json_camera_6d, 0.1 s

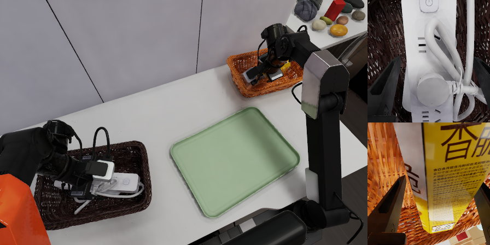R 324 -199 837, 9 9 99, -44 -89 12, 70. L -223 173 588, 40 49 78, -8 86 -50, 81. Camera 666, 0 -51 -86
{"right": {"position": [0.324, -0.199, 0.837], "rotation": [-0.893, 0.449, 0.036, -0.442, -0.889, 0.121], "gripper": 0.070}, "left": {"position": [-0.223, 0.173, 0.588], "rotation": [0.915, -0.137, -0.380, -0.078, 0.863, -0.499], "gripper": 0.081}}

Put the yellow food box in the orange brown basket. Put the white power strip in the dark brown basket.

{"right": {"position": [0.324, -0.199, 0.837], "rotation": [-0.893, 0.448, 0.036, -0.441, -0.889, 0.123], "gripper": 0.070}, "left": {"position": [-0.223, 0.173, 0.588], "rotation": [0.915, -0.137, -0.380, -0.078, 0.863, -0.499], "gripper": 0.082}}
